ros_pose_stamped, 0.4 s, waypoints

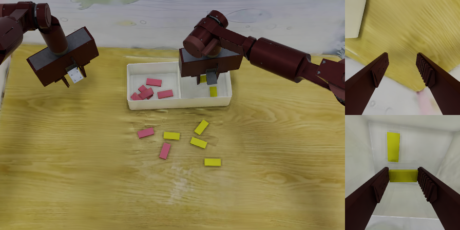R 595 -95 43, 0 0 -100, -19 98 0, 44. L 552 272 112, 0 1 -100, -59 80 0, 45. Camera 67 -14 1143, 35 1 -94, 3 -100 0
right_pose: {position: {x: 0.5948, y: -0.0947, z: 0.0432}, orientation: {x: 0.095, y: -0.996, z: -0.001, w: 0.001}}
right_gripper: {position: 0.0440}
left_pose: {position: {x: 0.5523, y: 0.2720, z: 0.1117}, orientation: {x: -0.313, y: 0.950, z: 0.003, w: 0.002}}
left_gripper: {position: 0.0453}

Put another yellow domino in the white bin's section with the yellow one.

right_pose: {position: {x: 0.6002, y: -0.0936, z: 0.0339}, orientation: {x: 0.094, y: -0.996, z: -0.002, w: 0.002}}
right_gripper: {position: 0.0371}
left_pose: {position: {x: 0.5523, y: 0.2721, z: 0.1117}, orientation: {x: -0.313, y: 0.950, z: 0.003, w: 0.002}}
left_gripper: {position: 0.0449}
